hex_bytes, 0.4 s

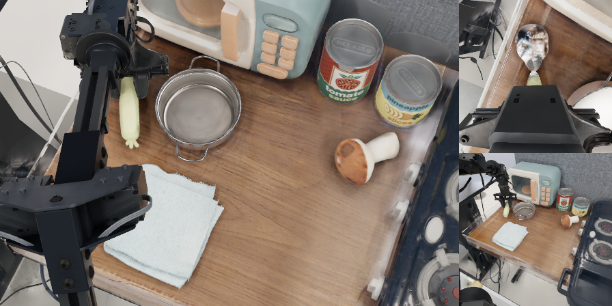R -119 743 415, 0 100 -1, 100 1 5, 19. Camera 770, 0 91 40, 100 0 0

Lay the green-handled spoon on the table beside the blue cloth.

7ED7DB7B38018037FFFFF
